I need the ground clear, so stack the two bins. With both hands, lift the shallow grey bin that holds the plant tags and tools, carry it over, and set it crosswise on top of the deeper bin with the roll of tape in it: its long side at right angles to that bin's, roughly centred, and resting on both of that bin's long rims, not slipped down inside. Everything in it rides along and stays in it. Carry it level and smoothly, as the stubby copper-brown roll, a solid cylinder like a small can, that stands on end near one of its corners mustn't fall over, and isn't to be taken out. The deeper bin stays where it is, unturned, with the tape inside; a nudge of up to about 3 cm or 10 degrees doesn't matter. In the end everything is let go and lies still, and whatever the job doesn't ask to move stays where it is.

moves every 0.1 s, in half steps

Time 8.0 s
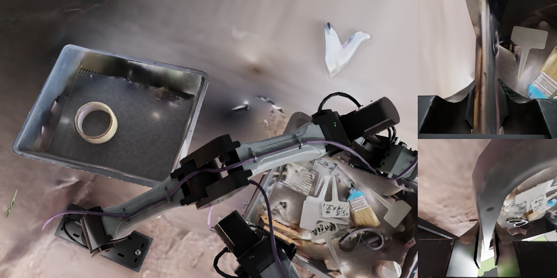C576 R545756253531593522546466582014 L600752299575557467451515414029

R495460493495500504490 L501458504502500499490
R495424493496496506490 L494426513503496501490
R496390495495492504490 L488394521502494499490
R501364496496482501490 L475362538502486495490
R504352501497472497490 L464340555503478490490
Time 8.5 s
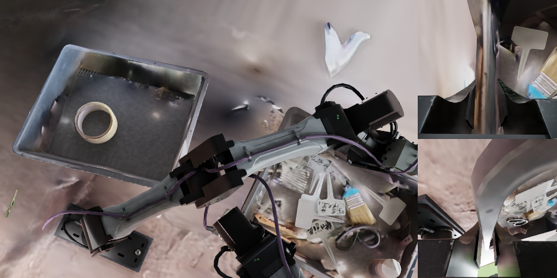C576 R541744253523595520546471584014 L595746301570564469454508411028

R506356504498464494490 L448328575507470485490
R507360508501458491490 L441318584512466481490
R509372507503456490490 L431326586514462480490
R508382506501454491490 L425338582515462482490
R508394506500452489490 L418352580515460482490
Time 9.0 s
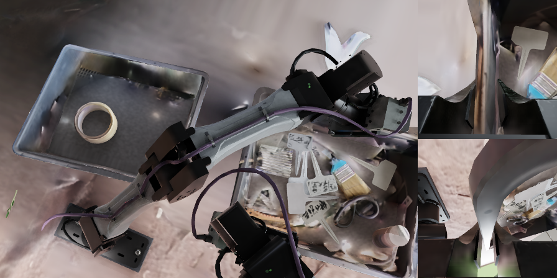C576 R538723257516595526526471592014 L579726316574566487476508403028

R506402506500452489490 L411360578513460483490
R503414509501450491490 L402372577516458484490
R503420514502450489490 L397378576516458484490
R500432519502448489490 L389388575517456483490
R498440524502448487490 L384394575517456481490
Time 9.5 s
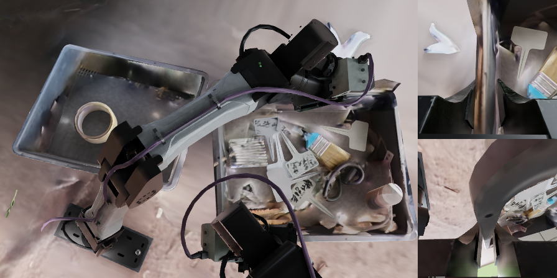C576 R534711261507595530499470595014 L556714329573567509504509400028

R494452530502448487490 L379406572519456481490
R491460535504448488490 L380410570521456480490
R489468540505450490490 L382416567522458479490
R482472546506452492490 L382418567527458480490
R472472554509452495490 L377420566529458479490
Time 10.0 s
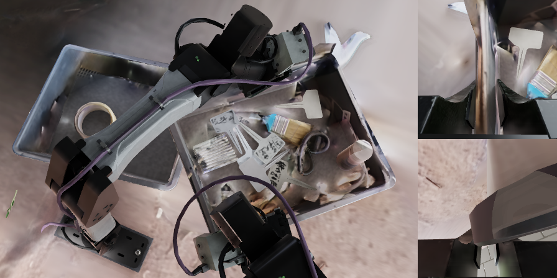C576 R531709266502595530471472592015 L531712338568569526529507405028

R467474558509452495490 L375422565529456479490
R464472561509454497490 L373422561529458481490
R462472562507454495490 L373422560530458483490
R457472564508456497490 L371426554530460483490
R452474563508456497490 L369428550531460485490
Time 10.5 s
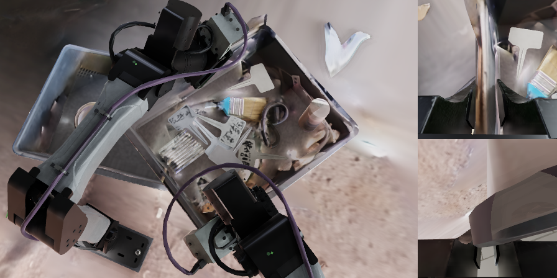C576 R522709277494595529444472578015 L500711345557568546557508418028

R448476563508456497490 L368428546531462487490
R444474564508458497490 L369428544532462489490
R437474562506460498490 L365432539530464489490
R431474558504460499490 L364436535529466492490
R426472556502462499490 L365440533527470493490
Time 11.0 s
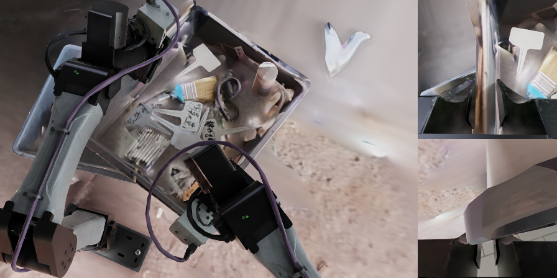C576 R511708288488595527427473563015 L474710349544567560576507436028

R422472551502464499490 L366442530528474494490
R417474548502466499490 L365448526527478497490
R415478541499468498490 L365454520525480500490
R411482536497472499490 L368466517522484503490
R409488532497474497490 L372474515522486503490
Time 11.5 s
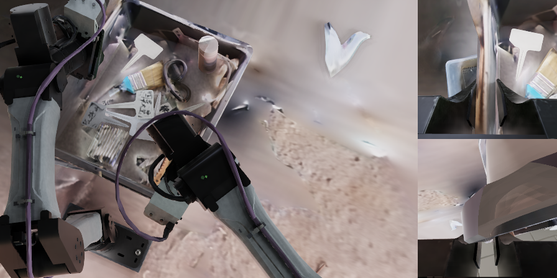C576 R494708299483596522415474546015 L444710350530568567590504456026

R410500527495478498490 L381490516520490503490
R411512525493480498490 L388504518517494505490
R430520518493486498490 L417514523515502505490
R449522512493492498490 L443516526517508505490
R474512505 L476502528520512503490
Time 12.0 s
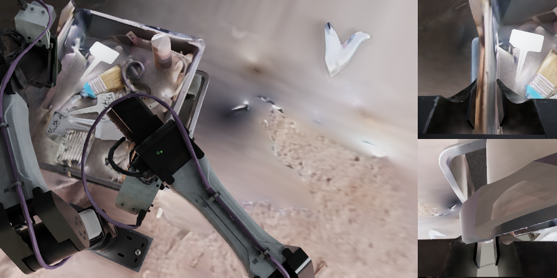C576 R477714304480597513410477536015 L419719347519572567595503470026

R489502504 L494486532522514503490
R495492504 L504470535527516503490
R498488505 L504464537527516503490
R498488505 L506464536527516503490
R498488505 L507464538527516503490
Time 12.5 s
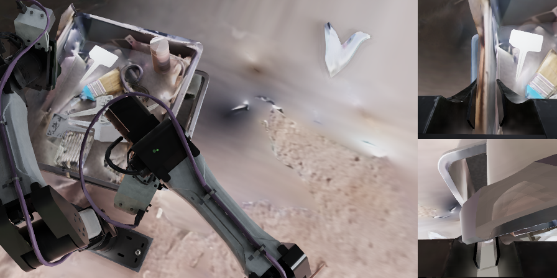C576 R476715304480597512409477536015 L419721347520572566595502470026

R498488505 L506464536527514505490
R498488505 L506464536527514505490
R498488505 L504466535525512504490
R498488505 L501466532524512507490
R497490503 L500468530522510507490
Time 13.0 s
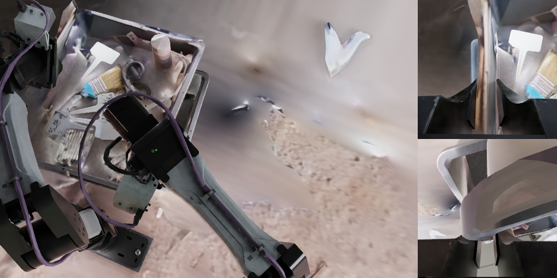C576 R476715305482597513410478537015 L420719349523569569595501467026

R496492501 L498472524520508508490
R498494501 L496476518515506507490
R497496499 L492482513512504509490
R499496498 L491486510508502510490
R499496498 L490488508508502510490
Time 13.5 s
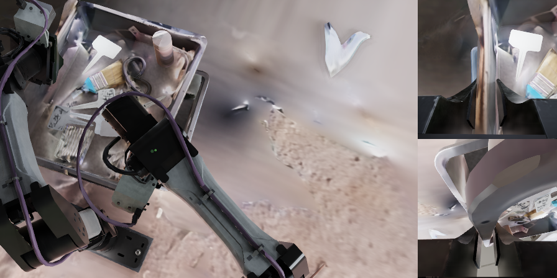C576 R476714305482597514410478537015 L421718351525565571593503465026

L489490506505500509490
L489490504505498509490
L491492503503498508490
L491494503502498506490
L490496501
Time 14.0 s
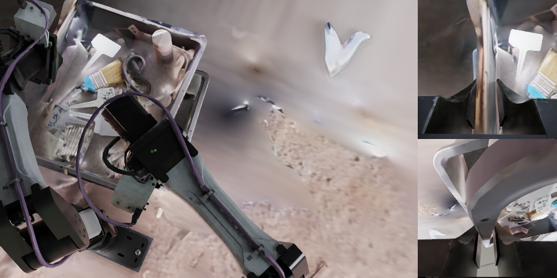C576 R476714305481597514410477537015 L421717351525564572593505463027

L490498501
L492498503
L492498503
L492498503
L492498503
L492498503
L494498502
L494498502
L496498501
L497498503
L497498503
L494498502
R501504497 L494504502
R501512497 L494510502
R499522498501500497490 L496522501502498499490
R501528496502500495490 L496534501502498495490
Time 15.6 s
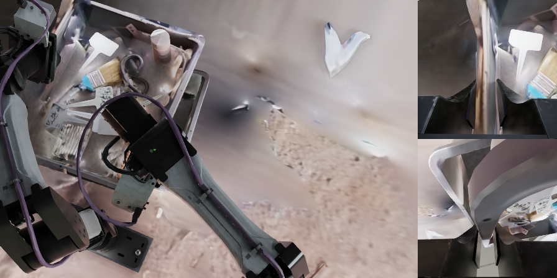C576 R475716306481597515409477535016 L419717352523564573593508463027

R504530492502502495490 L501546497501500491490
R505530490502502493490 L502552495500500489490
R507524489502502495490 L504546494499498492490
R509520490502502495490 L505542496499498492490
R509514488 L507538495499498490490
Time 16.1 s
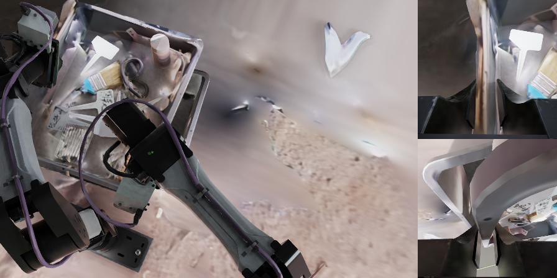C576 R474722306482597516409477534016 L419722352523563574593509463027

R509514488 L508538493497498491490
R509514488499504496490 L509536495497500491490
R511514488497506497490 L508532493496498489490
R511516488496506495490 L510530492496498489490
R510514486494506496490 L508530493496498489490
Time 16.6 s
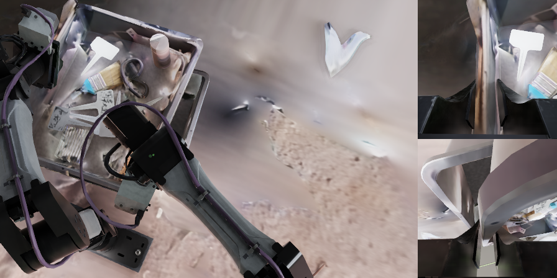C576 R474722306481597517408476532016 L419723353523562575593510463028

R511514488494508496490 L508530493494498489490
R512514485494506496490 L508526493494498489490
R512516485492506496490 L508522493492498490490
R512516485492506494490 L508520493492498490490
R512514485492504494490 L510518492493498492490
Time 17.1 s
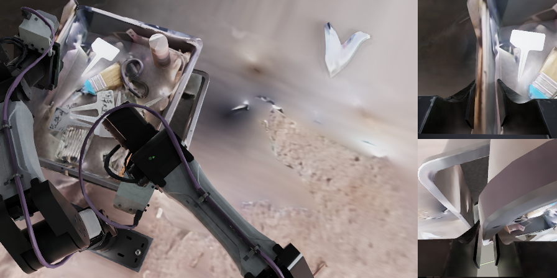C576 R474722306481596519409475533015 L418724353523562575593510464029

R514516485492504494490 L510518492493498492490
R514514486492502494490 L508516493493498492490
R512514487492502494490 L508514493493500492490
R514514486491500493490 L508512493493500492490
R514514485491500493490 L508512493493500492490
R514516485491500493490 L508512493493500492490
R514516485491500493490 L508510493494500494490
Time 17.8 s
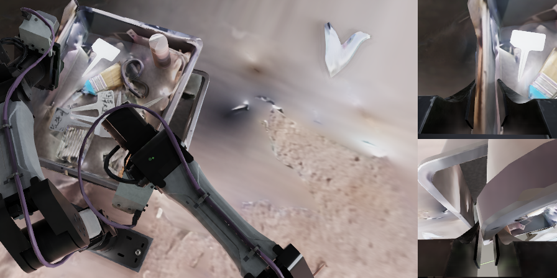C576 R474721306480596520410474534015 L418725353523561576593509464029

R514516485491500493490 L508508493494500494490
R514516485489500493490 L507506491494500496490
R514516485489500493490 L507506491494500496490
R514516485489500493490 L507506491496500495490
R514516485489500493490 L507506491496500495490
R514516485489500493490 L507506491496500495490
R514514485489500493490 L508506493
R512514485491500493490 L508506493
R511514483491500493490 L506506492
R512514485491500493490 L506506494
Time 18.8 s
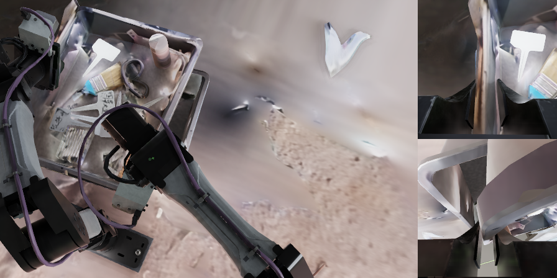C576 R474721306480596520410474534014 L418725353523562575593508465029

R512514485489500493490 L506506494
R506506494495500498490 L503502497497500499490
R498500501500500500490 L500500500500500500490
R497498499500500500537 L500498500500500500529
R497498499500500500537 L500498500500500500529
R500486500501500502529 L500486494501500502525
R483464519510500511500 L497476486
R485442518512500511500 L493454475
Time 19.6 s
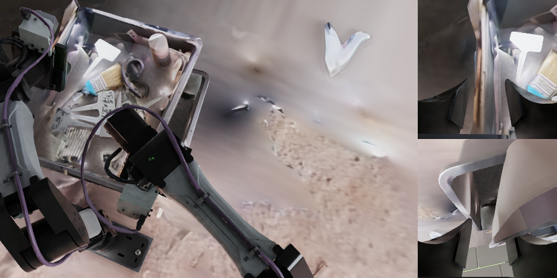C576 R477722303486598515408481535051 L419725353524561575593507464056

R489420512512500511500 L492432465
R492404513513500512500 L489410457
R493404515513500512500 L491400456
R490414519514502514500 L496416457
R483428523515500514500 L500434458
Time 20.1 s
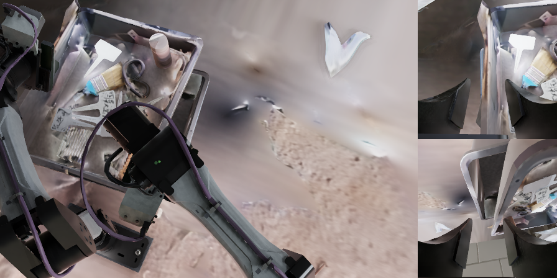C576 R481709299487598512408484535050 L416712348523559577593510465056

R471454533516500516500 L503460465493500498500
R466472542519500517500 L503474471493500498500
R464486542516500516500 L503480478
R461488546516500516500 L502478482
R459488546519500517500 L499476485
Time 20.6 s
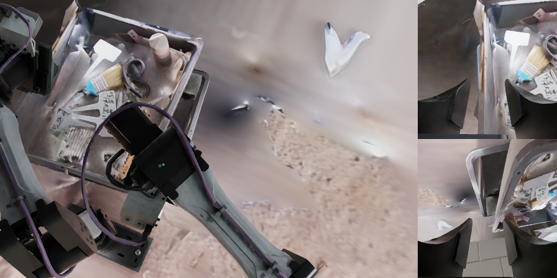C576 R482705297488599512408484535050 L417711346525561575593507464056

R460488548519500517500 L498476488
R460486548519500517500 L499478490
R459486546519500517500 L499488490
R461484546519500517500 L500494494
R467482539519500517500 L497500497
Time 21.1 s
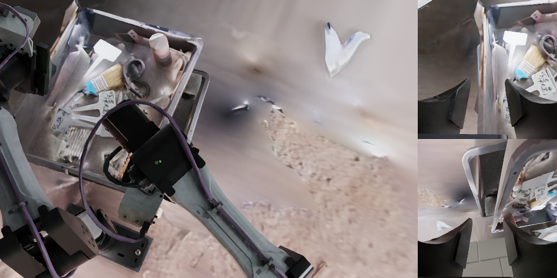C576 R481706299488598512408484535050 L417708344524561575593507464056

R470482536516500516500
R475484530513502512500 L496502501
R480486522510500511500 L496500501
R486492515507500508500 L496500501
R492500507 L496500501
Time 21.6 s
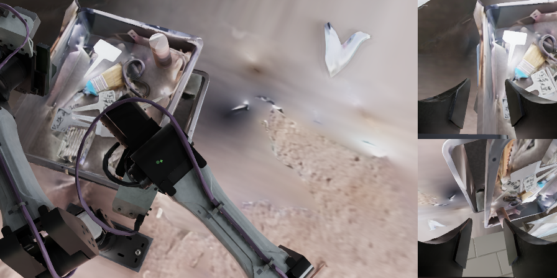C576 R477704303481596520409475534050 L417708344525561575593507464056

L496500501
R501504496 L496500501
R504506494 L496500501
R504504494
R502500495
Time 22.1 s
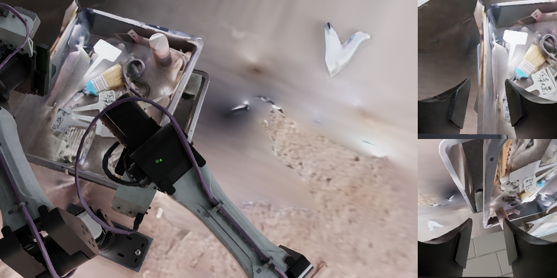C576 R477704303481596520409475534050 L417708344524562575593507464056

R503498497
R503498497
R503498497
R503496497
R503496497
R503496497
R501496497
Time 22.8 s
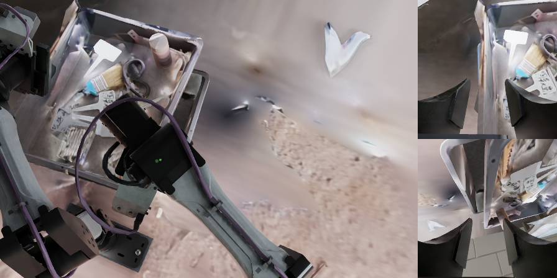C576 R477705303481596519409476534050 L417708344524562575593507464056

R501494497
R502494499
R501494497
R501494497
R502494499
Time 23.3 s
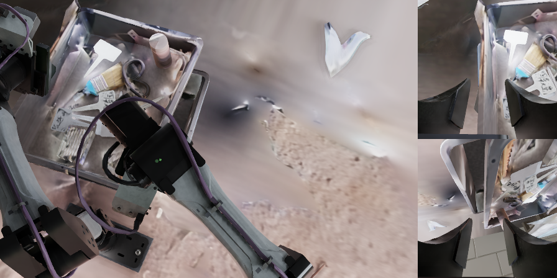C576 R477705303481596519409476534050 L417708344524562575593507464056

R501494497
R500494500
R500494500
R500494500
